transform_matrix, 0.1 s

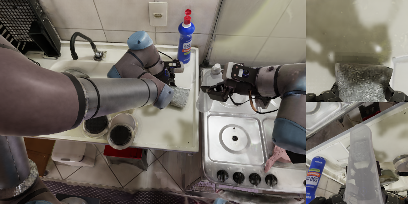R 454 -116 302, 39 66 -65, -86 51 0, 60. L 516 2 104, -9 -40 -91, 97 -23 0, 77. Camera 77 -1 835, 47 10 -88, 11 -99 -5
right matrix: -0.327 -0.863 0.385 0.454 -0.559 0.506 0.658 -0.116 -0.762 0.000 -0.647 0.302; gripper: 0.060
left matrix: 0.211 0.973 -0.093 0.516 0.889 -0.230 -0.396 0.002 -0.406 0.001 -0.914 0.104; gripper: 0.077

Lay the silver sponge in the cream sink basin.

right matrix: -0.327 -0.863 0.386 0.454 -0.559 0.505 0.658 -0.116 -0.762 -0.001 -0.647 0.302; gripper: 0.021
left matrix: 0.212 0.973 -0.091 0.517 0.889 -0.230 -0.397 0.001 -0.407 0.004 -0.913 0.159; gripper: 0.036
